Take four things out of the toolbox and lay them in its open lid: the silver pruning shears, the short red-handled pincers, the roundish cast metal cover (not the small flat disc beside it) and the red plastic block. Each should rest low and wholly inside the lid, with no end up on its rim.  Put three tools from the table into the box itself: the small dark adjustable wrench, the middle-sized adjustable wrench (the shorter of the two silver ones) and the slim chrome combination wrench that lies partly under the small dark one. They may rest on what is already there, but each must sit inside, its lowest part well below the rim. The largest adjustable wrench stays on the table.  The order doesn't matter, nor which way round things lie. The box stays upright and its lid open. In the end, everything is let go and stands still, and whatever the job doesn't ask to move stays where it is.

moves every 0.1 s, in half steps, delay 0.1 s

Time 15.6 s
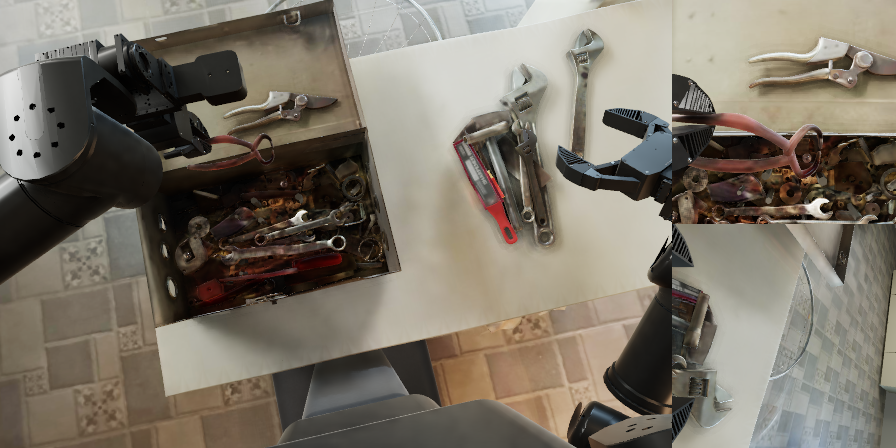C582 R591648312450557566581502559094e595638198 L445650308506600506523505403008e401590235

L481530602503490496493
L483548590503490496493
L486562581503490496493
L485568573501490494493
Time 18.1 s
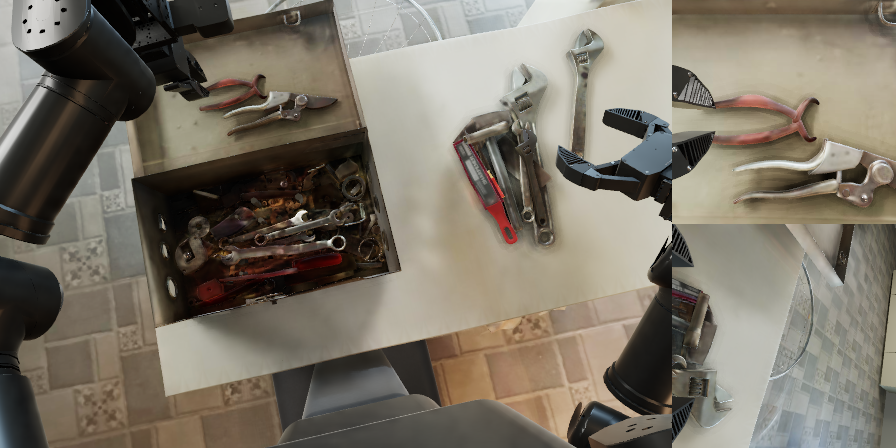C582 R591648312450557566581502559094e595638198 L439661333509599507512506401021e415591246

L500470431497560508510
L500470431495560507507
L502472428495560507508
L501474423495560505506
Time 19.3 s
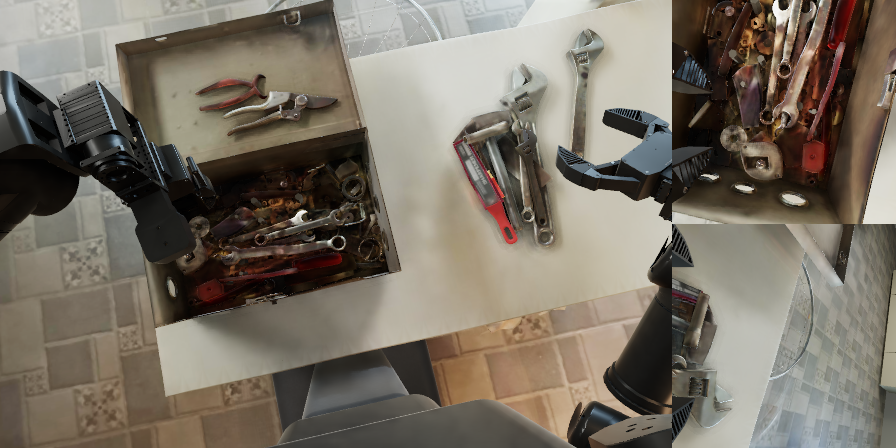C582 R591648312450557566581502559094e595638198 L442655277499599487408494461047e390586223

L504566404489556494508
L503574408489554494506
L502570415487548494507
L505560426489544494505
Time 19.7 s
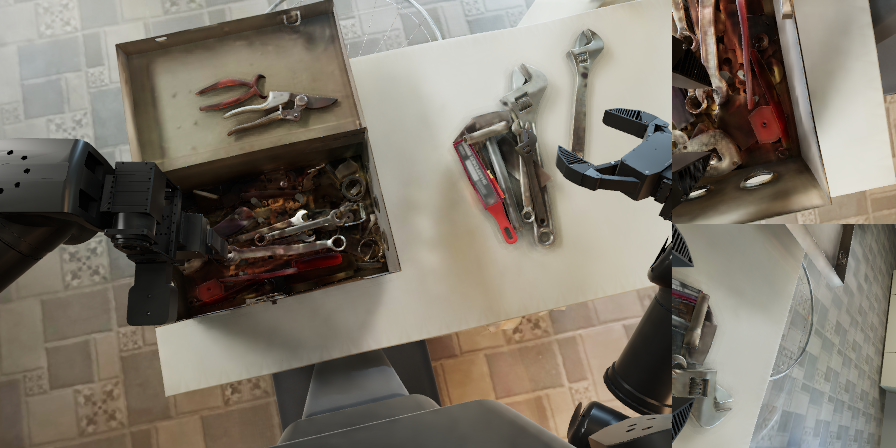C582 R591648312450557566581502559094e595638198 L442669258496598480400496501055e389590220

L503542452493530495500
L503526468494518497500
L500512486498508500500
L501504494
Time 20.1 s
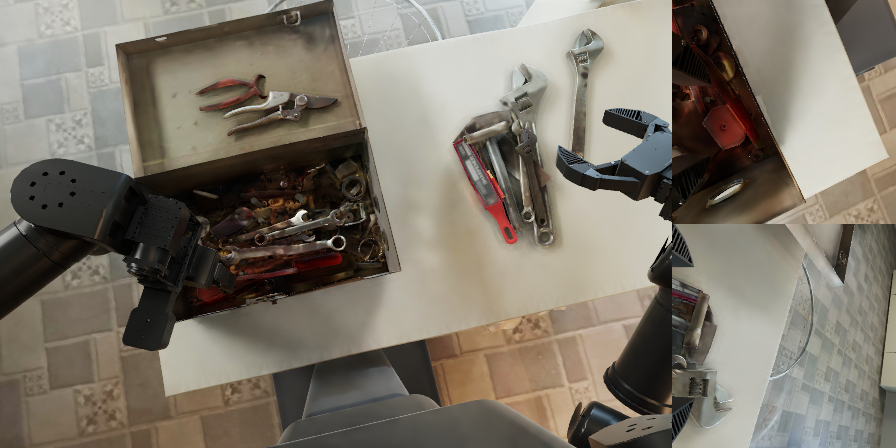C582 R591648312450557566581502559094e595638198 L443676249494597477402499521059e391594220

hold
hold
L495512495498504502500
L491524491496506501500
L486538486495506503500
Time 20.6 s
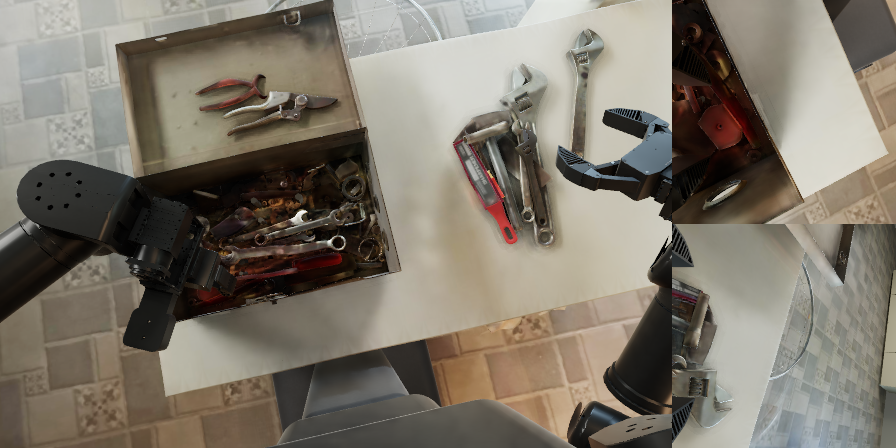C582 R591648312450557566581502559094e595638198 L442679248493597475403499524059e391595221

L484548484495508505500
L490542484495506503500
L495532489
L497520493
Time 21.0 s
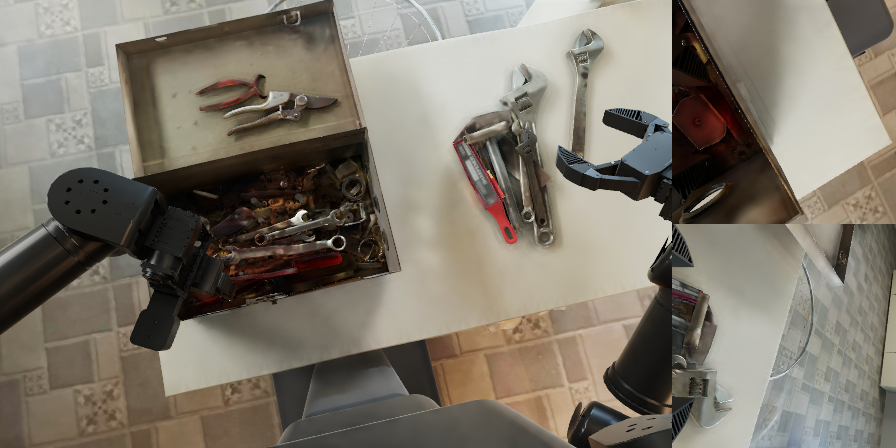C582 R591648312450557566581502559094e595638198 L440686245490596474404497527059e393598221

L499512496
L500504500500498500460
L500498502500498500460
L500498502500500500460
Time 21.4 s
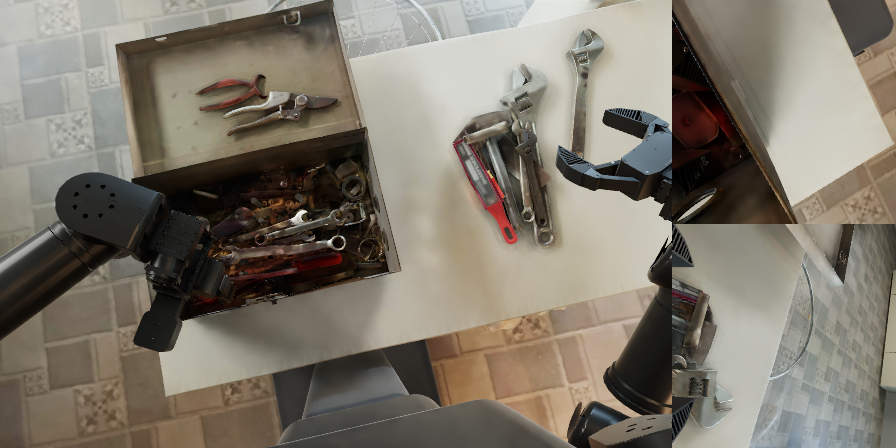C582 R591648312450557566581502559094e595638198 L440688244490596473404497527050e393599221

L500498502500500500460
L500500502500500500460
L500500502500500500460
L498498500
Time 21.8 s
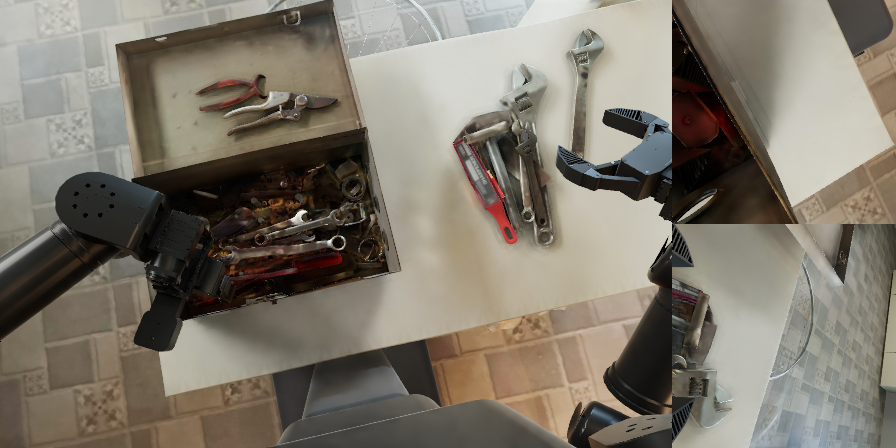C582 R591648312450557566581502559094e595638198 L440688244490596473404497527049e393599221

L496496499
L494488497
L492480497
L494458499
L496438499
L497442504
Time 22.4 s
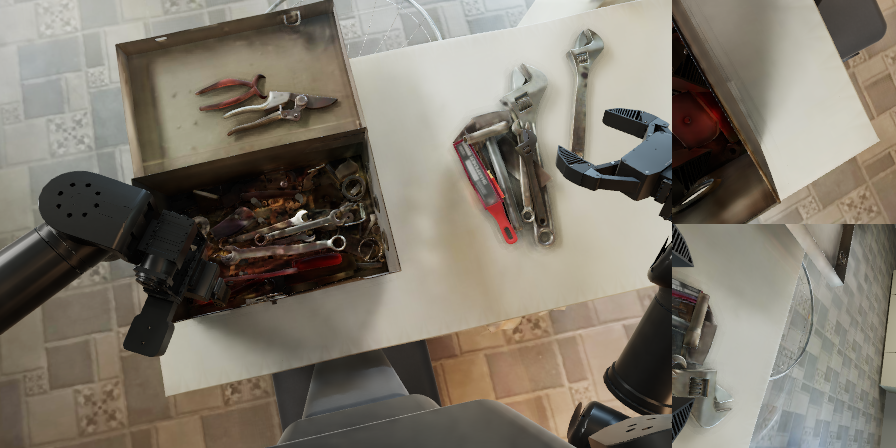C582 R591648312450557566581502559094e595638198 L439680243490596472404498527049e391596220

L497454504
L498476502
L497492504
hold
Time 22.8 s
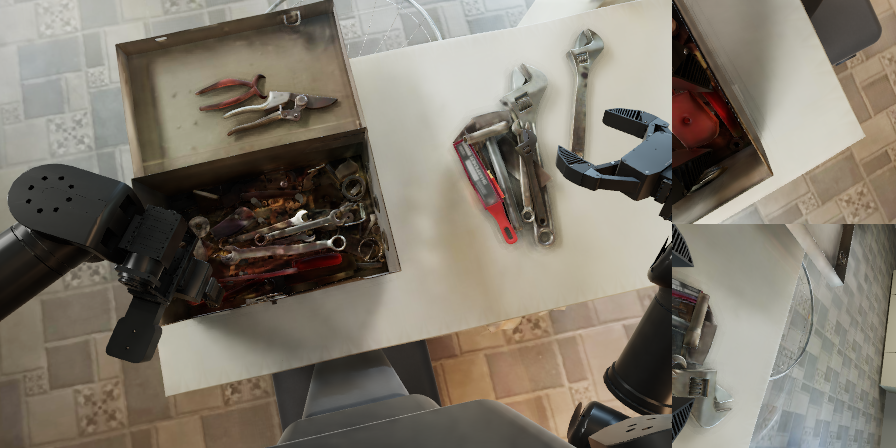C582 R591648312450557566581502559094e595638198 L439675244490596473404498527049e389592219

hold
L500486512504496501490
L501472524506494501490
L503442551508488499490
L504418573512482500490
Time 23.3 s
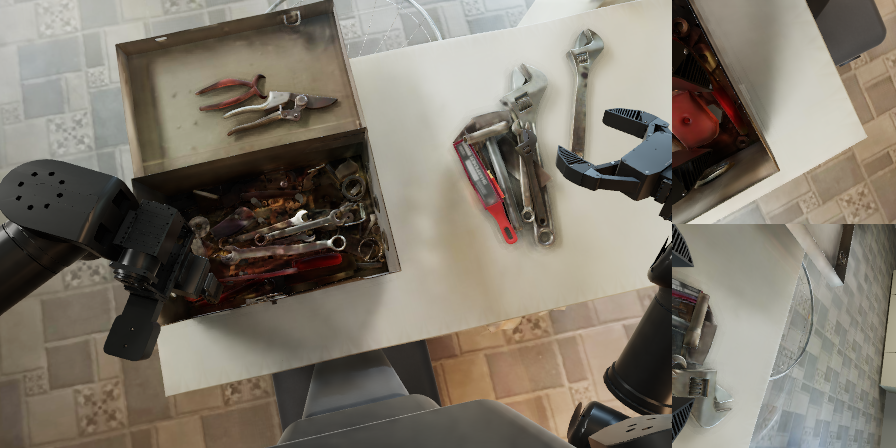C582 R591648312450557566581502559094e595638198 L439669248491596475403497523049e389589220

L501412593516480500490
L500414597516480500490
L491432606516480500490e513450534
L486450613514480500490e522456542
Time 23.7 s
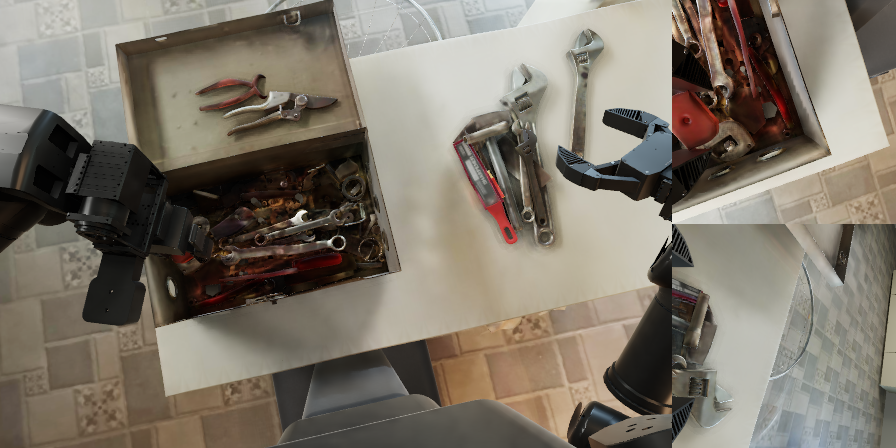C582 R591648312450557566581502559094e595638198 L440653267495599484400496508049e391582226

L472472621512482500490
L469488627512482498490
L466504624512480500490
L471512617510482497490
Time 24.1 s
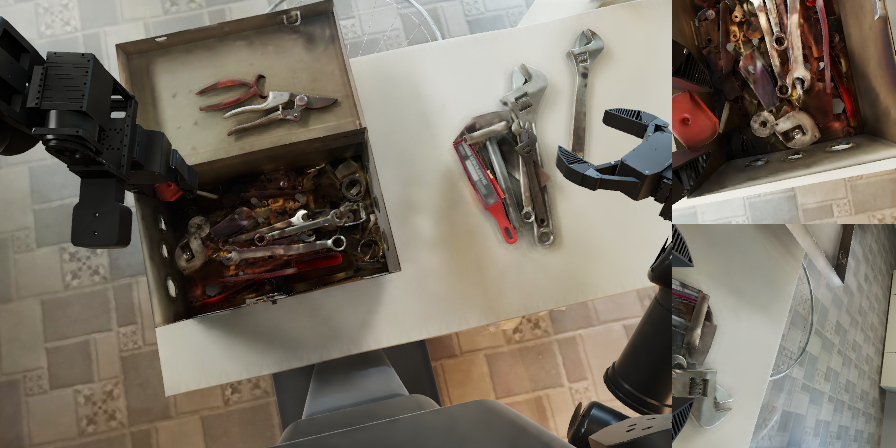C582 R591648312450557566581502559094e595638198 L434650292497600492400496495049e399579236

L478536598508482497490
L480554582510480497490
L487574563509480495490
L492584553509482495490
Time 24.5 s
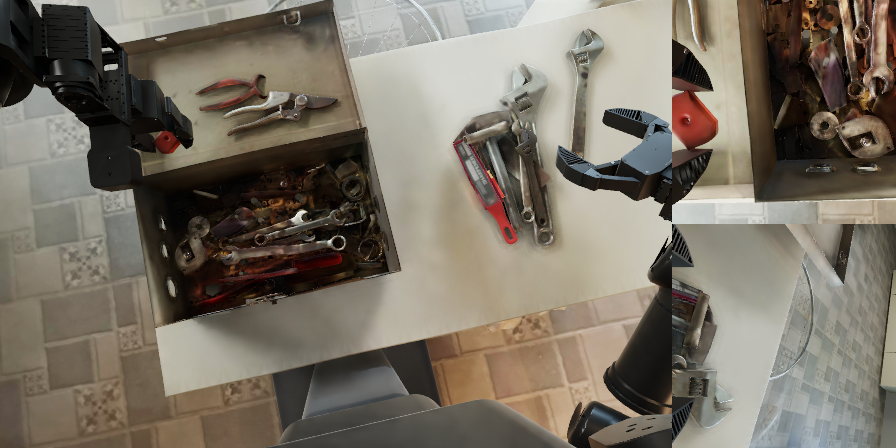C582 R591648312450557566581502559094e595638198 L430660311499600500402499482049e410583245

L498568530505488497490
L501544510500494498490
L499526504
L500516500
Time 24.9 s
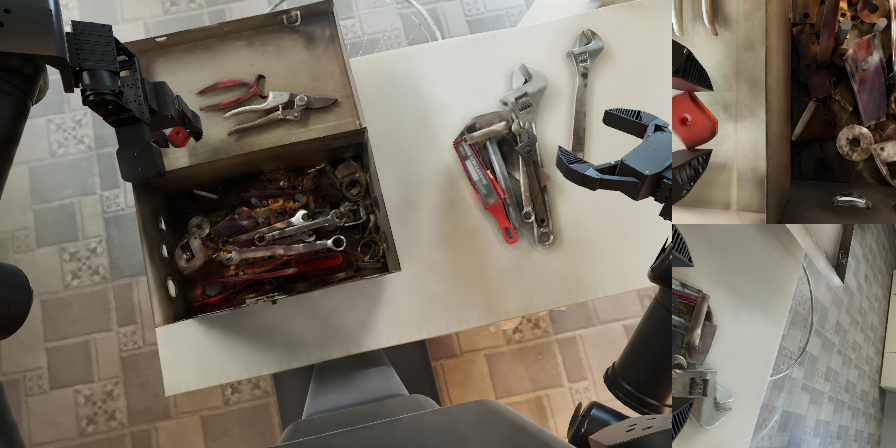C582 R591648312450557566581502559094e595638198 L429670315501600502403501477049e416586248

L498508498500500500514
L498502498500500500513
L500500500500500500511
L498500500500500500505
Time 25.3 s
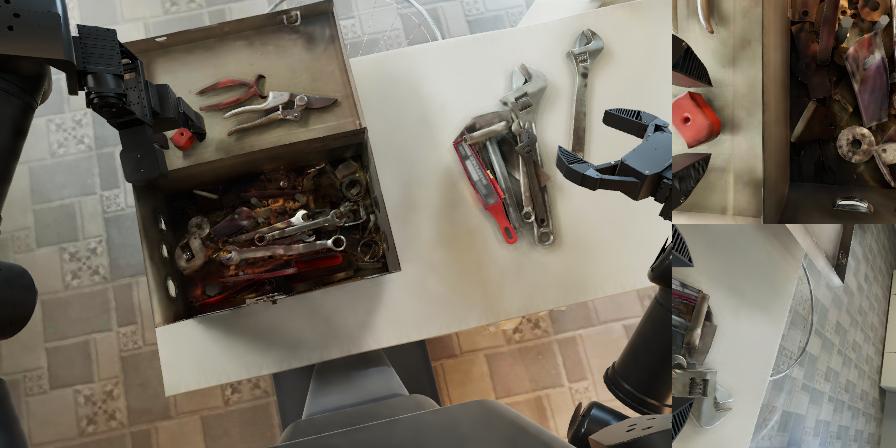C582 R591648312450557566581502559094e595638198 L429671315501600502403501477058e416587248

hold
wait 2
L500486500
L500472498
L500452488502484500500
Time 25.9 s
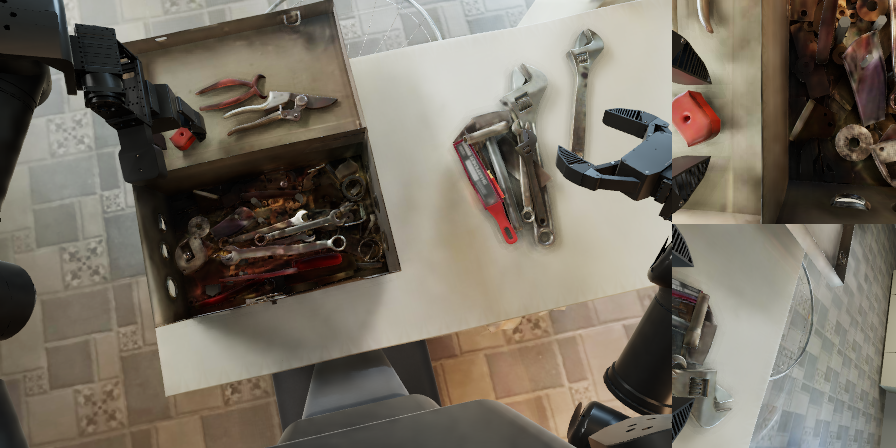C582 R591648312450557566581502559094e595638198 L429670314501600501403501477060e414587247

L499440476502472502500
L505450452502460502509
L512458443503450505509
L516468430503448505512
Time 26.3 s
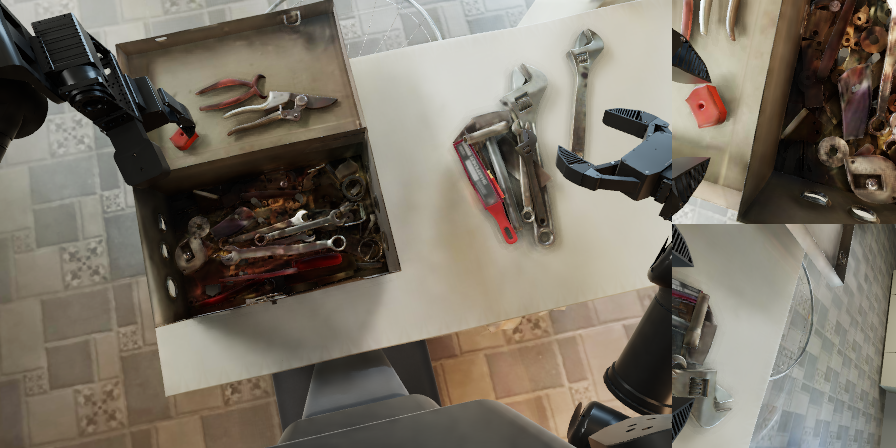C582 R591648312450557566581502559094e595638198 L428658307496600503415498448066e399588233

L523472427506448503508
L528480417506448503510
L533486414505448505507
L531508412505452505510
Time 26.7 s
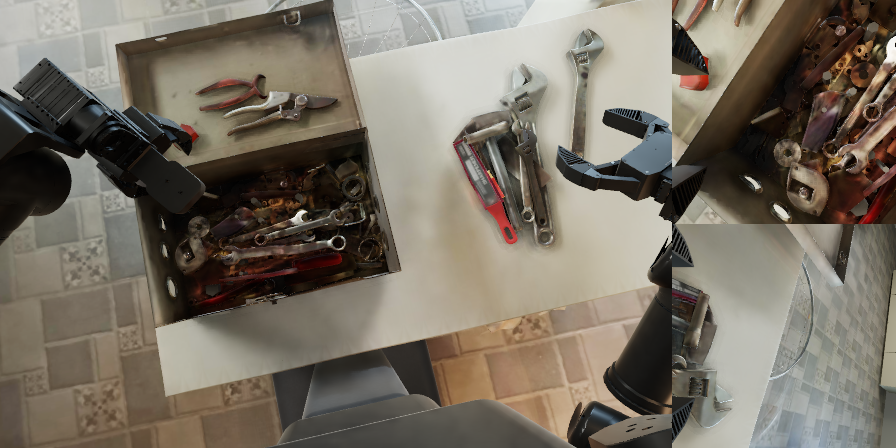C582 R591648312450557566581502559094e595638198 L432653291491599504443498418077e389590219

L527526413506454503507
L514550415504458503508
L508564420504462501506
L496582427504462501507
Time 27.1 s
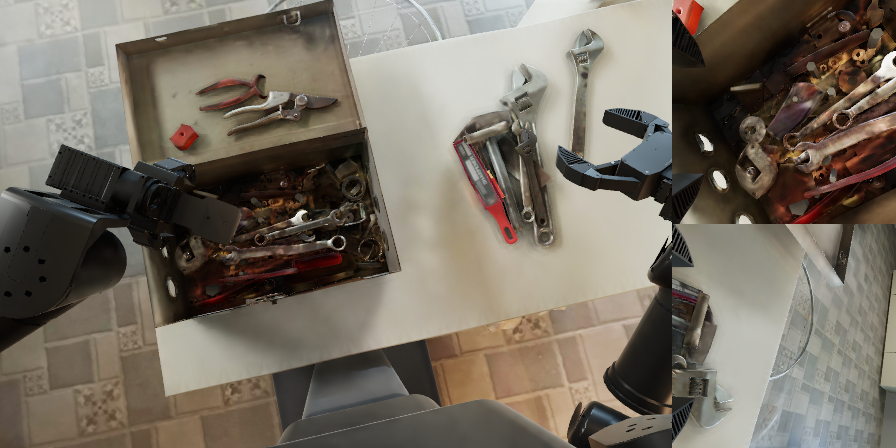C582 R591648312450557566581502559094e595638198 L435659278487599507470502405085e386594211

L489592434504464503505
L489588440502470502506
L490576446500476500500
L495550463500484500500e503514490
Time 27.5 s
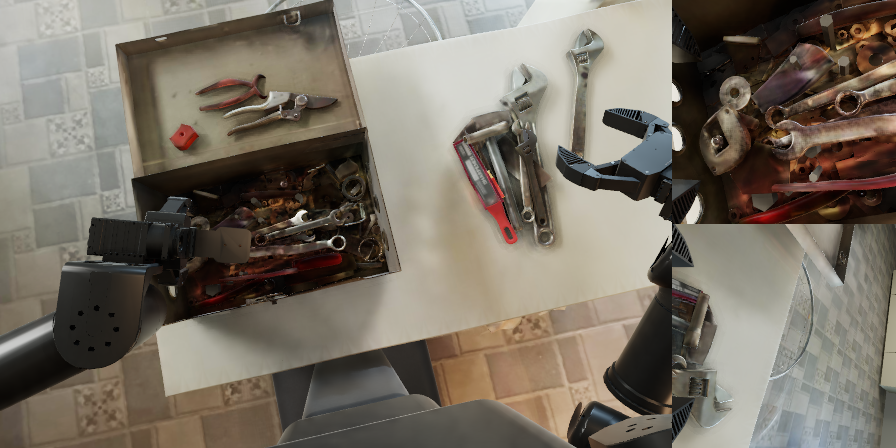C582 R591648312450557566581502559094e595638198 L432676267484598507494507400092e387601206

L498532475500490500500e502506498
L499514490
L501504496
hold
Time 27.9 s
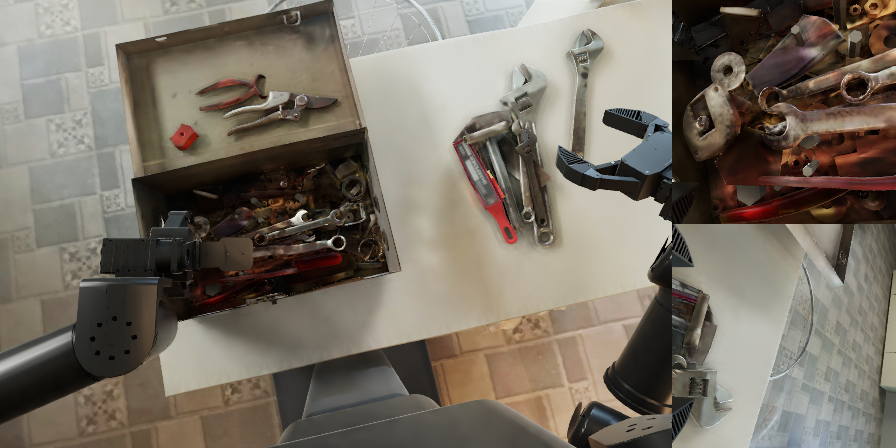C582 R591648312450557566581502559094e595638198 L431681263483598507501507400094e387603204

hold
L498514498
L494526499500502502500
L490542501499502504500
L488552500499502504500
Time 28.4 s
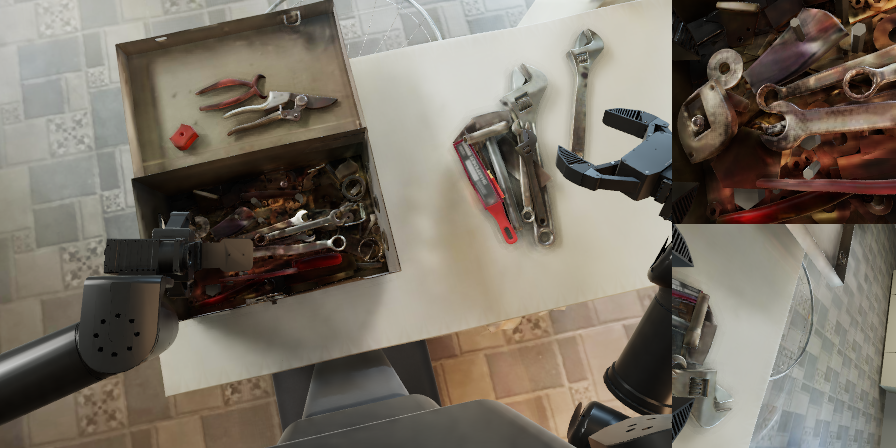C582 R591648312450557566581502559094e595638198 L430686264482598508500508400094e388604204

L490546497
L492534497
L496520499
L498512500
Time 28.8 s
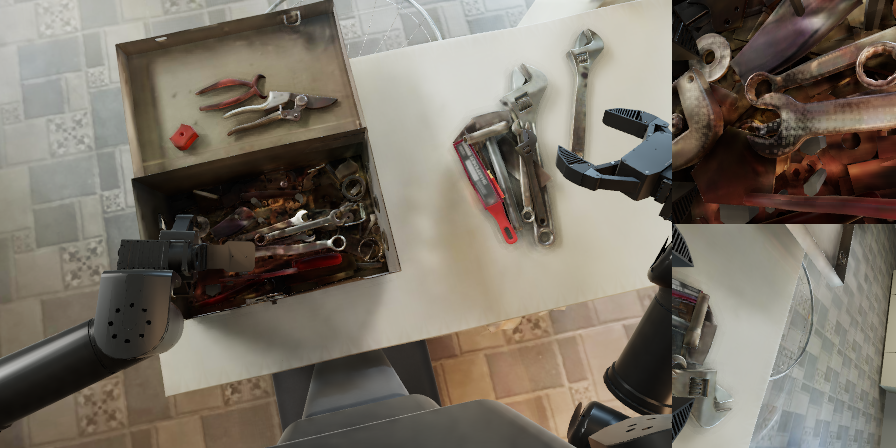C582 R591648312450557566581502559094e595638198 L428693263481598507499507400094e389606204

L500504500498500500460
L500500500498500500460
L502500502500500500460
L502500502500500500460
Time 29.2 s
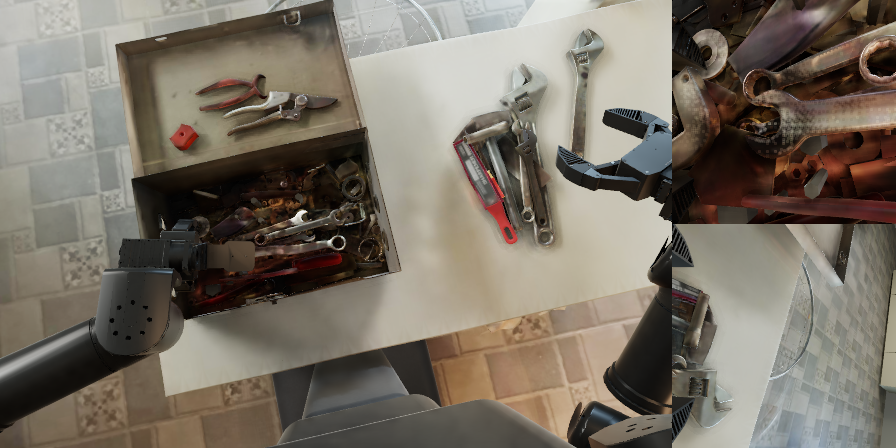C582 R591648312450557566581502559094e595638198 L428694263481598506499506400081e389606204

L500500500500500500460
L500500502500500500460
hold
L497496504
L497494506
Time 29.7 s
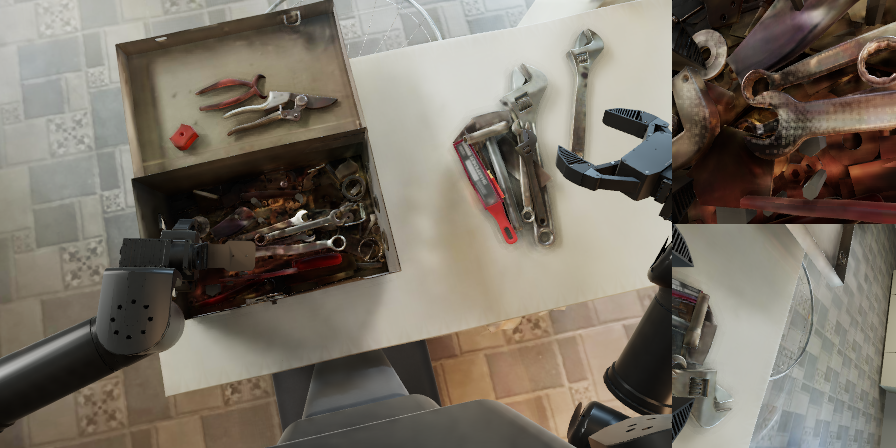C582 R591648312450557566581502559094e595638198 L428694263481598506499506400081e389606204

L497464506
L497436504
L499430508
L499440506
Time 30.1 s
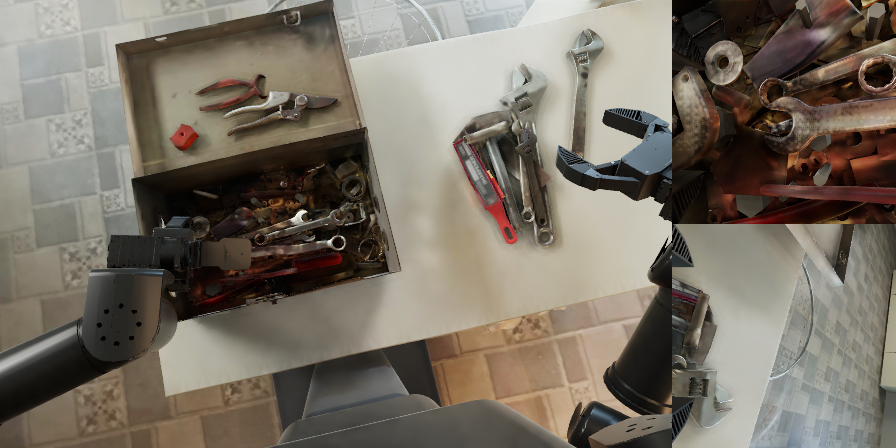C582 R591648312450557566581502559094e595638198 L428686263481598505499505400081e388603204

L499466506
L499488506
hold
hold
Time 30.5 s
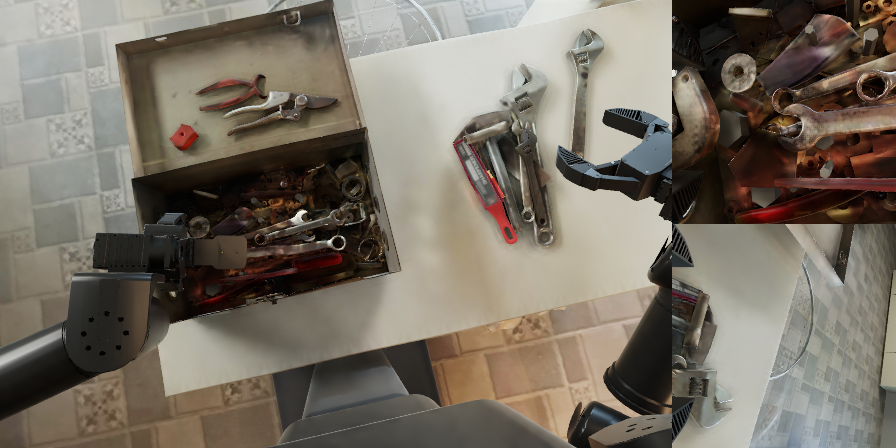C582 R591648312450557566581502559094e595638198 L428680264481598506499506400081e386601205

hold
L503484508
L508472517
L521444539
L528422555502502498490
L526408572
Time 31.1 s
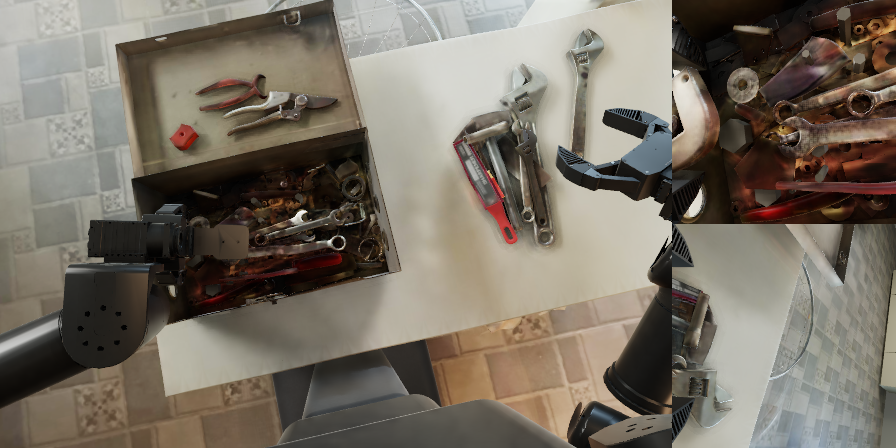C582 R591648312450557566581502559094e595638198 L431672268481598505499505400081e387599209

L524406574502502498490
L508424586e513450561
L492440594500502498490e512448554
L467462604
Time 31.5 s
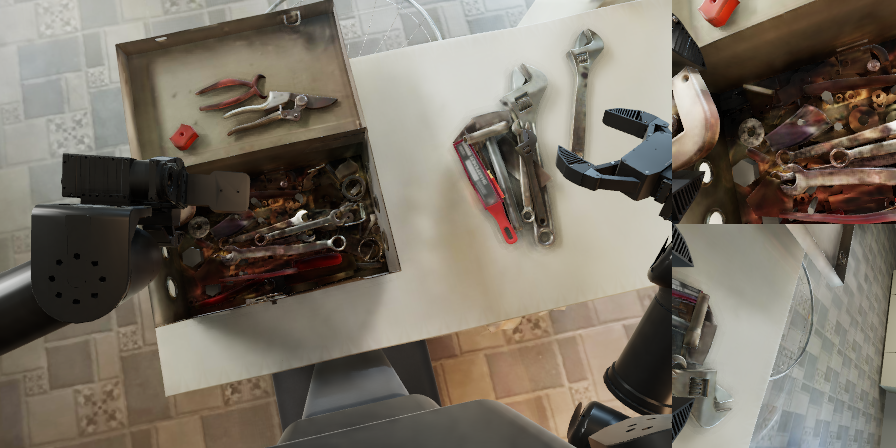C582 R591648312450557566581502559094e595638198 L434655285483598505497504400081e391592221

L453480612
L448498608
L450508606500498498490
L458524597
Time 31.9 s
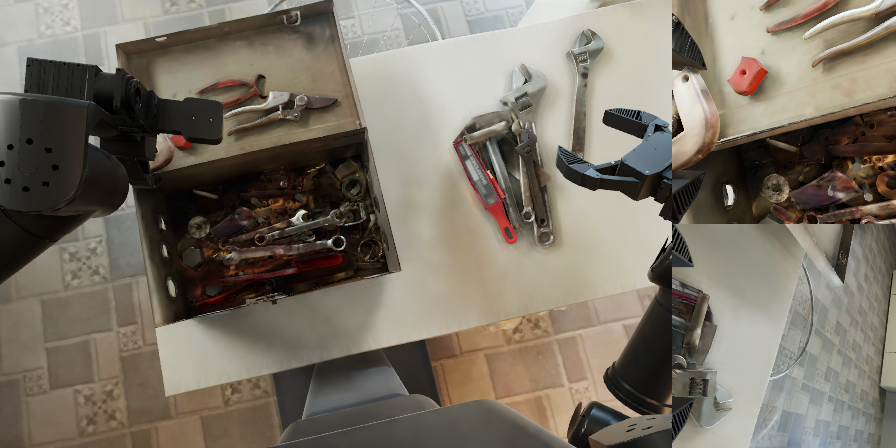C582 R591648312450557566581502559094e595638198 L425654307484599505496505400081e396589230

L464536592e543498549
L478554582498500498490e553506552
L481562574
L484570566
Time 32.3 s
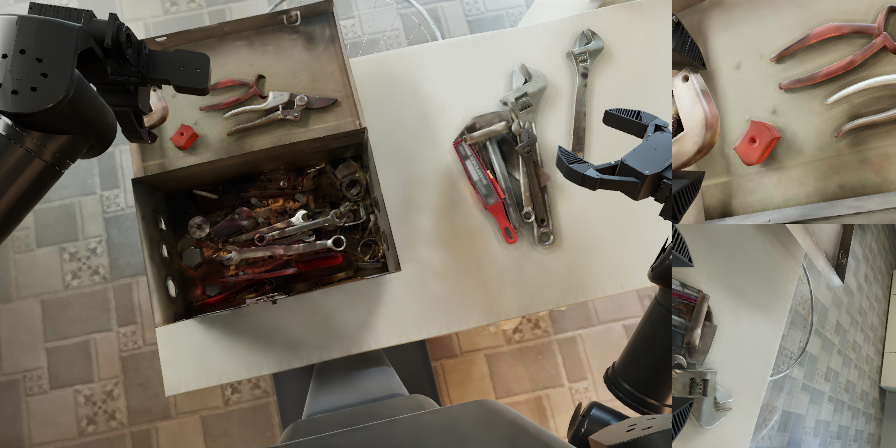C582 R591648312450557566581502559094e595638198 L420663326485599506496506400081e406590240

L487574561
L491556535
L493540509
L496526499
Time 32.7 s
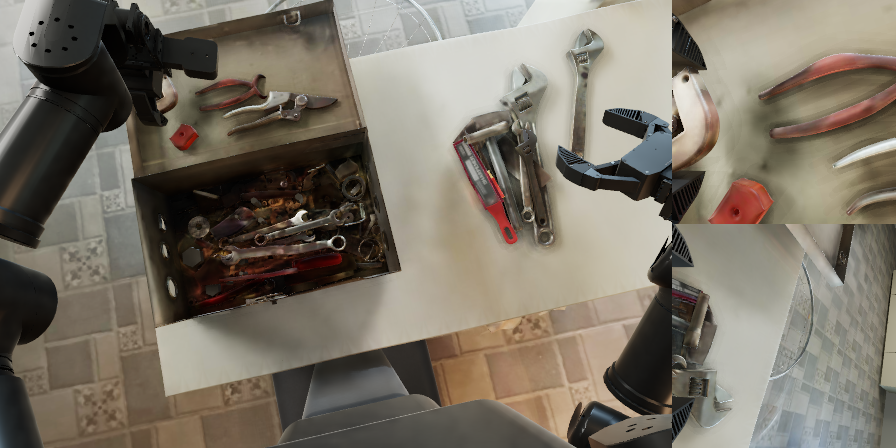C582 R591648312450557566581502559094e595638198 L418673334485599506496505400081e418593247

L503518496
L502510498498502498514
L502506498498502498513
L500502500500500500511
